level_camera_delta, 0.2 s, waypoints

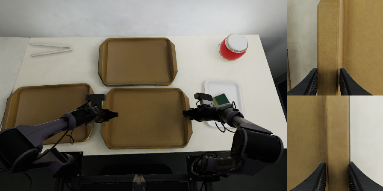R 243 876 241, -41 89 22, 91 42 1, 25. L -169 873 234, 9 96 25, 99 -10 3, 27. Camera 942, 2 93 36, 100 -2 0

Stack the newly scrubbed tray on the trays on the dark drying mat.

R501496505503499499475 L499496500500498501473
